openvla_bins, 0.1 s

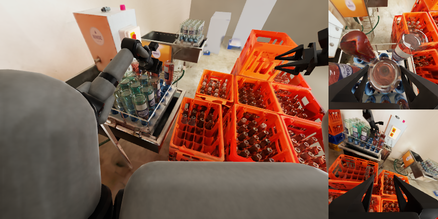R 473 -194 480, -81 -9 58, 30 -91 28, 48. L -54 -234 675, 31 1 95, 90 32 -29, 75. Base. Camera 871, 1 -67 -74

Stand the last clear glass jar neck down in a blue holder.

128 128 128 128 128 128 139 128 128 128 129 128 128 214 128 128 128
